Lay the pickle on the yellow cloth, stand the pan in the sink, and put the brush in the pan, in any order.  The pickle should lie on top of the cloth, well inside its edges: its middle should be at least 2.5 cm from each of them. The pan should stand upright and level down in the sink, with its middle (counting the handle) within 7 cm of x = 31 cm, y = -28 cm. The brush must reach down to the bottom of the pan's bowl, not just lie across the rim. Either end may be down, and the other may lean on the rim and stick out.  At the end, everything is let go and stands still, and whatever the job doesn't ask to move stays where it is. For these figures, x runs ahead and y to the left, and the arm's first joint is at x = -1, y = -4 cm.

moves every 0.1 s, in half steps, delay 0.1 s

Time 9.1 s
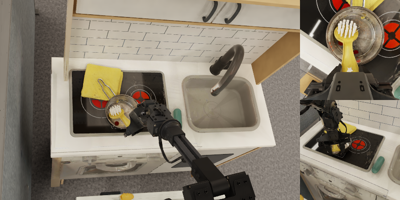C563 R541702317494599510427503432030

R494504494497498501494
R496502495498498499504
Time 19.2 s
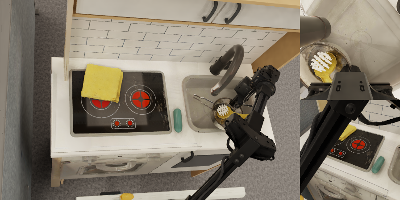C563 R616703343490599486441483421006

R537520546501492498495
R526520527
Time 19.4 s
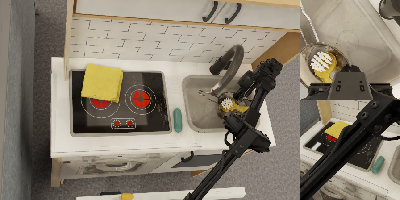C563 R620706349490599486445483418006

R516508508
R513492502
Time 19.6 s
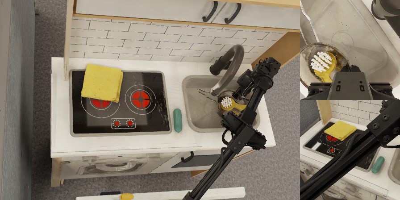C563 R621709351490598485446482418006

R514484497
R514484497
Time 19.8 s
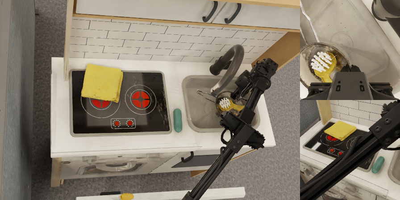C563 R621711351489598484446481418006

R513484499
R514482500
R511486498
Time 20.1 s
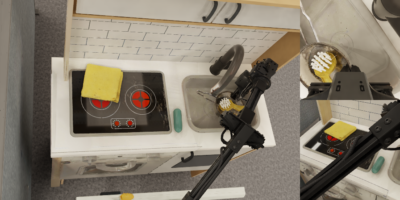C563 R621711351489598484446481418006

R508490498
R508494498
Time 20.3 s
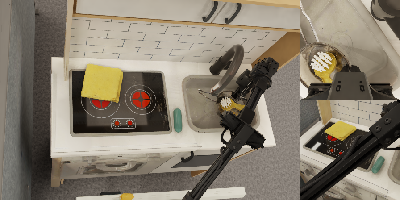C563 R621710352490598485446482418006

R507496497
R504498498
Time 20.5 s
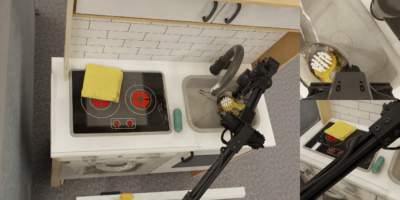C563 R621709352490598485446482418006

R504498498
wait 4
R503524499
R506546499
R507570497
R508584498
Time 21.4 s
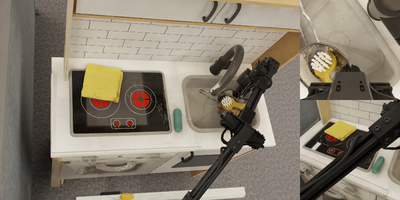C563 R622711353492599487446485417006

R504580493
R503560492
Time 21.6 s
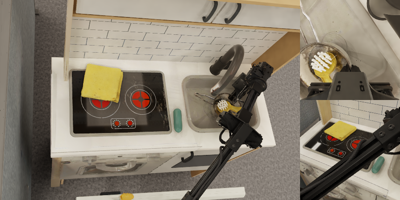C563 R622720352491599486447483417006

R504532498500500500516
R506512499501500498516
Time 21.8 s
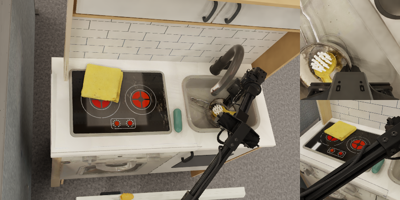C563 R622725352490598484447481417007

R507508497501500498512
R504506498
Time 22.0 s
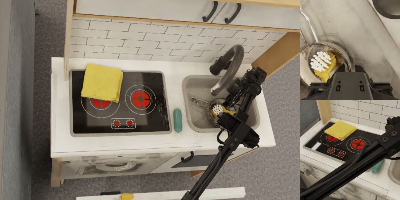C563 R622725352491598485447482417020

R503510495
R504508498
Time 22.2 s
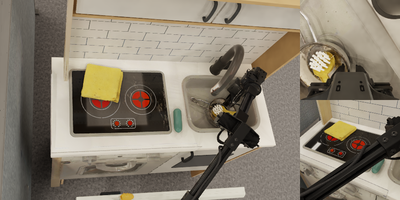C563 R622725352491599485447483417020

R502506497
R502504497
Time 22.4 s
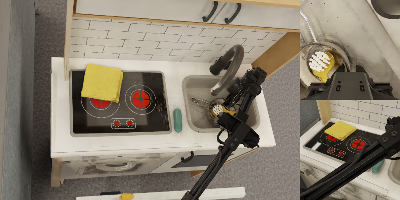C563 R622725352491599486447483417020

hold
R502502497
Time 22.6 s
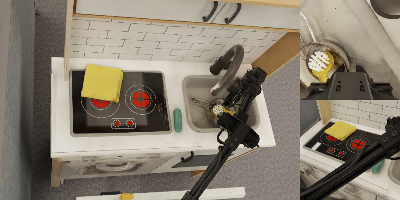C563 R622725353492599486447484417020

hold
R502476504
R505454503
R506420509501512498500
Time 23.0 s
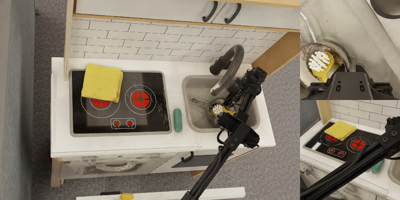C563 R622724352491598485447483417020

R511388517503524495500
R498388496506540492500
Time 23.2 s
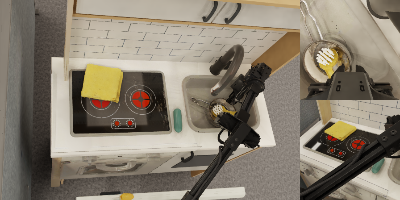C563 R623716353491598485444482419020

R481406471508548491500
R454442431506544494526
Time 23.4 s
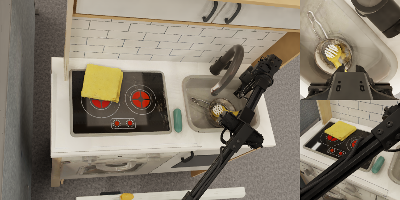C563 R622706352493599487432486428020

R440472407506540494526
R428490395503542495515
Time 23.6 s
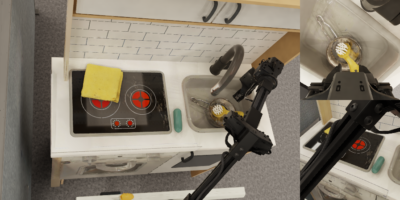C563 R618702346495599491423490437037

R423490391505544496500
R408488422505542496500
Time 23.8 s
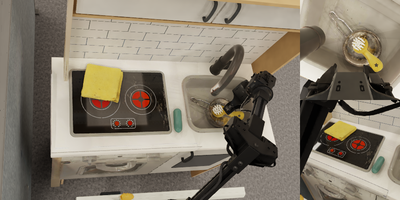C563 R611702336496600492414492449045

R395492449505544496500
R380494485505538496500
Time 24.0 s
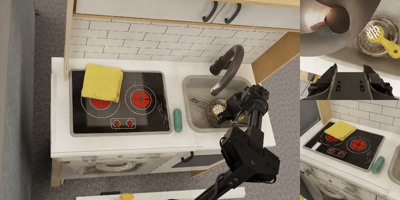C563 R604701327497600494406495466045

R364494510505528496500
R373498521505520496500
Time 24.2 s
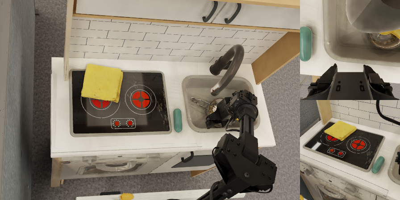C563 R594701325498600496402498482045

R391502516504516498500
R423508511504512498500
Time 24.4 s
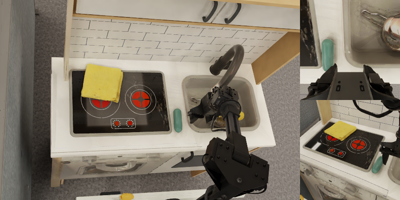C563 R583701327500600498400500491045

R445516507501508498500
R467512502
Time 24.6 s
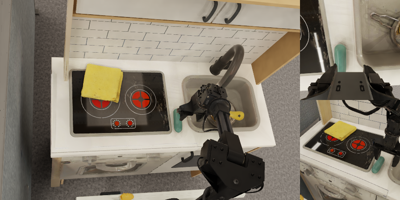C563 R578702328500600499400500497045

R478506500
R484502502
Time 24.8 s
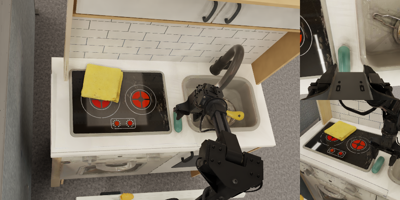C563 R576702328501600500400501499045

R484502502
R484502502
R484502502
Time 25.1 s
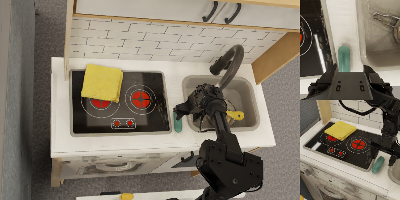C563 R576702328501600500400501499045

R489500502
R494500498
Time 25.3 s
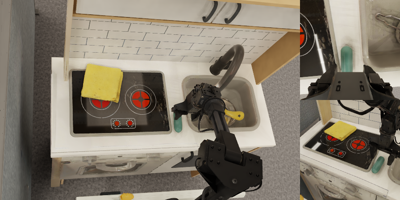C563 R575702328501600500400501498045

hold
hold
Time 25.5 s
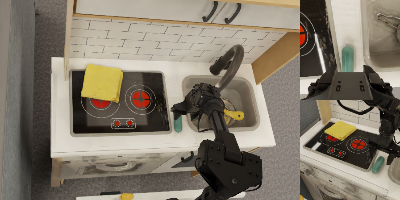C563 R575703328501600499400501498045

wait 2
R497520501
R497540498500502500500
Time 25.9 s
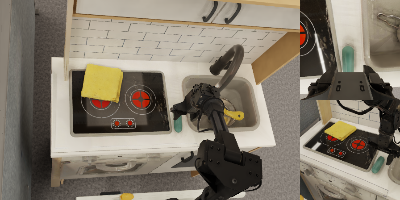C563 R574703329501600500400501498045

R496548495
R496550492
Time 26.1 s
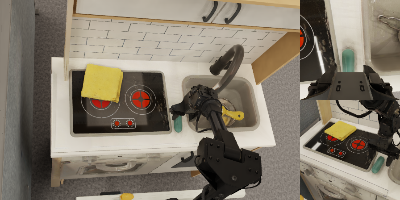C563 R574706329501600502400501498045

R498530496497502501460
R498512496497500501460
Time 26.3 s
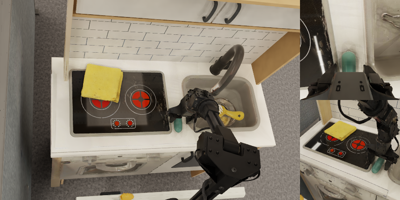C563 R574710328501600501400501499039

R500504500500500500469
R501502498500500500478
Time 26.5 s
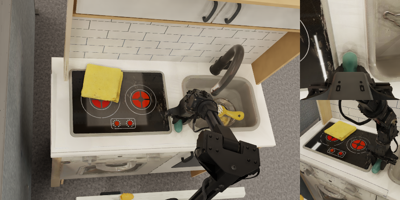C563 R574711328501600500400501499023

R501502498500500500478
R500502500500500500478
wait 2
R498474499
R497444501
R464432514
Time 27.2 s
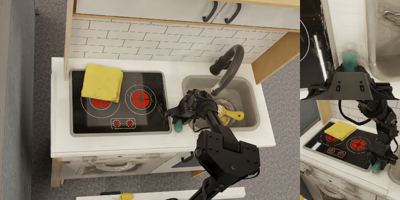C563 R573710327501600499400501499023

R432428534
R399458551504496501490
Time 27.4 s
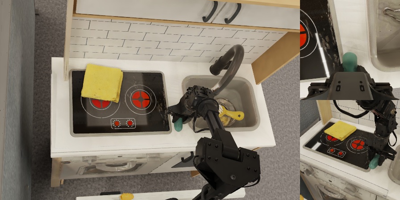C563 R570704328501600497400501501023

R382486554504494501490
R376498552500494500490
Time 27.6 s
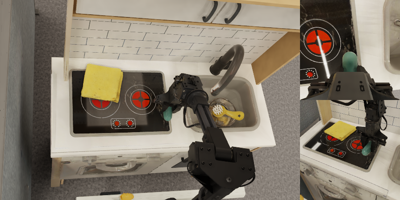C563 R560700334501600501400501501023

R376500549498494499490
R377500551
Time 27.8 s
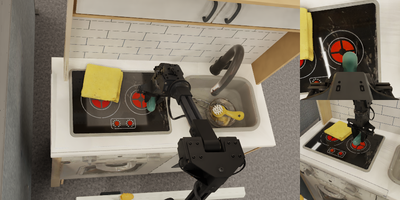C563 R548700339501600501400501501023

R379498549
R394502544
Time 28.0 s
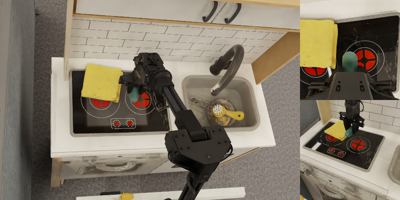C563 R536700344501600501400501500023

R408506537
R437512526
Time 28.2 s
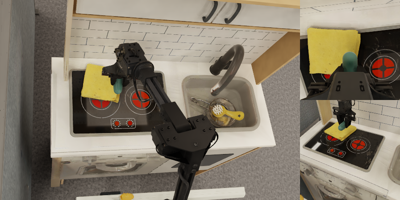C563 R526700348501600501400501499023

R461518515
R484512506
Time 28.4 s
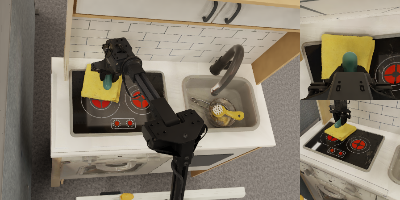C563 R520702350501600501400501498023

R495500504
R498494503
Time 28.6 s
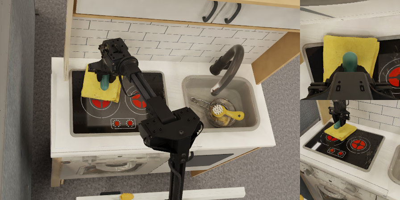C563 R519704350501600500400501498023

R498494503
R499492504
R499494504
